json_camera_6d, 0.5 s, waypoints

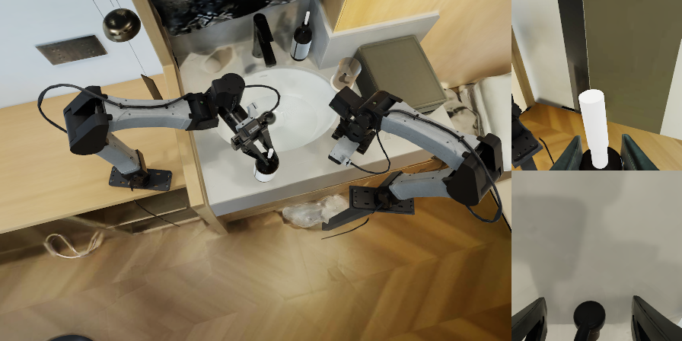R 288 -87 938, 4 22 97, -84 -51 15, 59. L 34 -31 731, 63 76 -15, -78 60 -19, 26. Camera 980, 2 -30 -95
{"right": {"position": [0.288, -0.087, 0.938], "rotation": [-0.534, 0.829, -0.165, -0.844, -0.514, 0.150], "gripper": 0.059}, "left": {"position": [0.034, -0.031, 0.731], "rotation": [0.056, -0.242, -0.969, -0.777, 0.599, -0.194], "gripper": 0.026}}

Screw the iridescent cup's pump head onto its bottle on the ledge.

{"right": {"position": [0.287, -0.087, 0.938], "rotation": [-0.535, 0.828, -0.167, -0.844, -0.515, 0.150], "gripper": 0.000}, "left": {"position": [0.034, -0.032, 0.731], "rotation": [0.057, -0.242, -0.969, -0.776, 0.600, -0.196], "gripper": 0.000}}
